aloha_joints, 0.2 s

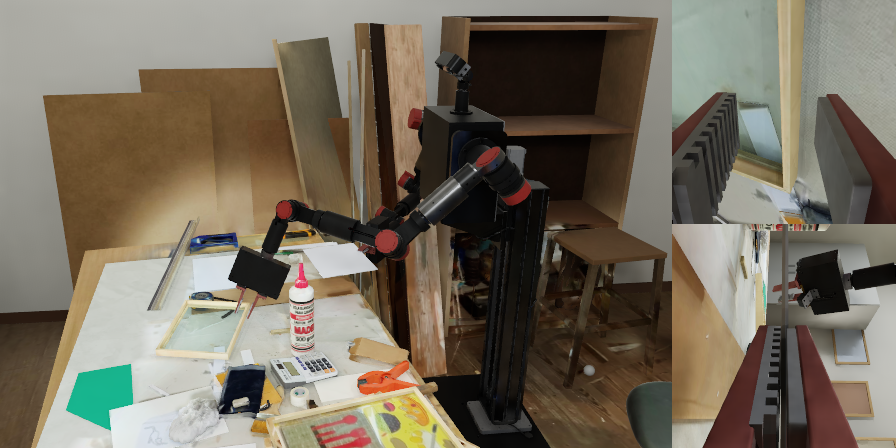R joints 103 -62 -145 -99 6 -6 -70, 290 -27 92, 59 81 0, 0 1 100, 2. L joints -138 -89 132 -59 -11 82 65, 658 323 81, 41 13 -90, -90 19 -38, 26. Camera 570 1776 849, -10 -93 -34, -99 11 0
[-2.412, -1.551, 2.297, -1.034, -0.187, 1.427, 1.128, 0.38, 1.797, -1.083, -2.524, -1.722, 0.108, -0.110, -1.222, 0.03]

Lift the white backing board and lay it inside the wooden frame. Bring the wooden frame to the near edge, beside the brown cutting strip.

[-2.434, -1.559, 2.286, -0.982, -0.215, 1.414, 1.160, 0.37, 1.797, -1.083, -2.524, -1.722, 0.108, -0.110, -1.222, 0.00]
